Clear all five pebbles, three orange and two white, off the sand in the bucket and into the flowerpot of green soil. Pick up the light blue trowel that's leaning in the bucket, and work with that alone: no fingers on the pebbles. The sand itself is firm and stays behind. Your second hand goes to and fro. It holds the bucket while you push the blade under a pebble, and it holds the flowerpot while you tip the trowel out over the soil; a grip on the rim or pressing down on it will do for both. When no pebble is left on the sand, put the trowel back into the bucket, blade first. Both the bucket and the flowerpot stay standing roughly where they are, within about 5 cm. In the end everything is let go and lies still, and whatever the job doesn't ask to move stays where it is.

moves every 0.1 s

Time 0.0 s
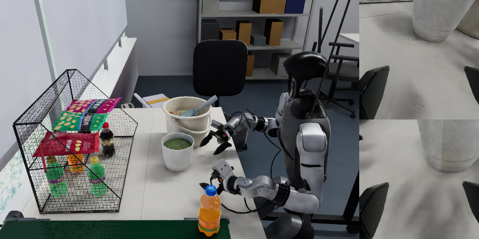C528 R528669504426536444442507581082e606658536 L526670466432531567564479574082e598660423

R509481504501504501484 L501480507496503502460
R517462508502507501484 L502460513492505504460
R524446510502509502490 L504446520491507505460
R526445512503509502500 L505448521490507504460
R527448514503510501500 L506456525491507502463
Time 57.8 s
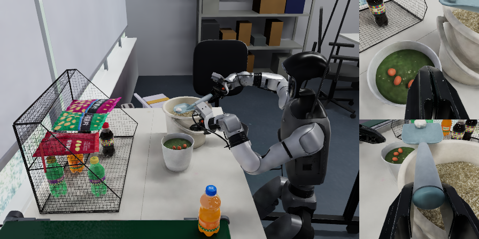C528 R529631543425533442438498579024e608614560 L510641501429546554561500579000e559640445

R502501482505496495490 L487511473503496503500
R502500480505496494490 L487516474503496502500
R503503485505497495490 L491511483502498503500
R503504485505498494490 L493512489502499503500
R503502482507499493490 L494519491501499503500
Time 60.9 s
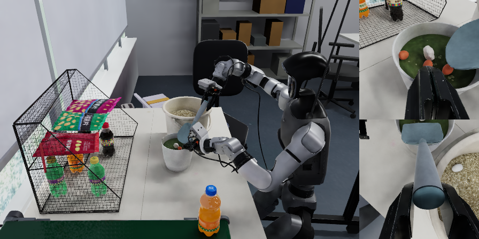C528 R526632524457583463428493569024e583604550 L504654492424537553557498582000e565648433

R498500501 L504515497496500496500
R498500501 L504515496496500496500
R498500501 L504516496496500496500
R498500501 L504516497496500496500
R498500501 L504516496496500496500
R498500501 L504516496496500496500
R502488510496502505490 L507496501496501496500
R507476520490503509490 L509476505496501496500
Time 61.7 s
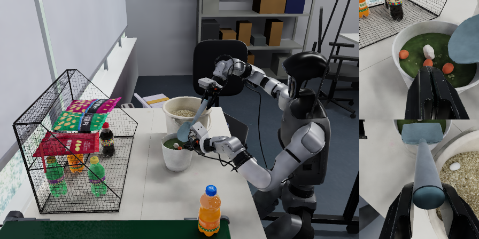C528 R527630527454581463430493571024e585604551 L505654492425541552557501582000e565647435

R511468525485503512490 L516464517498502496500
R511465519484500513490 L518453528502503500500
R509471520488499512490 L520463532502504500500
R507476520492498511490 L520473530501503500500
R506481521495497510490 L519478530501503500500
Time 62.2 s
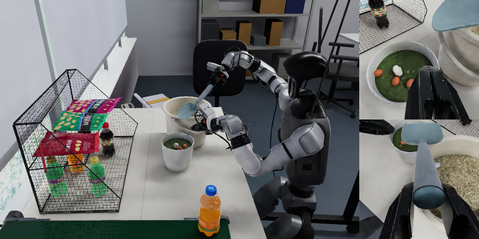C528 R531619538441565453433494574024e597603556 L513639504428543555561500579000e560641447

R504487513497498507490 L512485519
R503491517499497507490 L511486520500502500500
R504492522501496507490 L513486525500503500500
R505492531503497509490 L518482535501506500500
R504497532506497509490 L517486537501507500500e498484518
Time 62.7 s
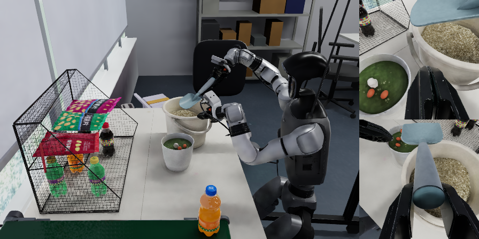C528 R533615548437559450431486571024e601604557 L519633516431543559565500576000e559637457

R503502530508496509490 L517490538500509500500e498483516
R502504528509495508490 L517492540501510500500
R501510526511495507490 L517498541501511499500
R500516524512494506490 L513502540501511500500
R500516515510495504490 L508503529501508501500
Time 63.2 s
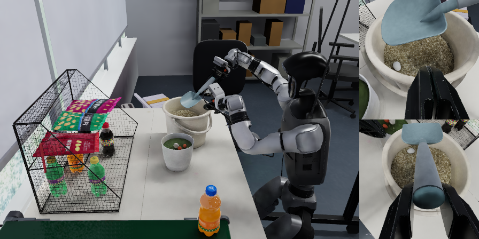C528 R533619559434559453428469563024e601606558 L527632532443544569577499564000e559631464

R498519510510495503490 L505509521501505501500
R498522506510496502490 L504512516501503501500
R497524505510496501490 L504513514501503501500
R498515502507497501490 L502506509
R498511501506497501490 L501506505
